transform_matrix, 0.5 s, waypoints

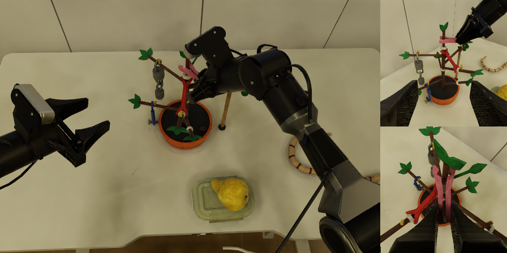R 449 -38 272, 50 38 -77, 66 -75 6, 13. L 327 163 318, 66 -69 -31, -72 -69 1, 60. Camera -2 0 855, 50 -2 -86, 1 -100 3
right matrix: 0.560 0.658 0.503 0.449 0.538 -0.751 0.382 -0.038 0.630 0.057 -0.775 0.272; gripper: 0.013
left matrix: 0.218 -0.723 0.656 0.327 -0.216 -0.691 -0.690 0.163 0.952 0.009 -0.306 0.318; gripper: 0.060

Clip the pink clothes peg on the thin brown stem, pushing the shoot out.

right matrix: 0.562 0.657 0.502 0.452 0.545 -0.751 0.373 -0.037 0.622 0.064 -0.781 0.257; gripper: 0.007
left matrix: 0.219 -0.722 0.657 0.327 -0.216 -0.692 -0.689 0.163 0.952 0.009 -0.307 0.319
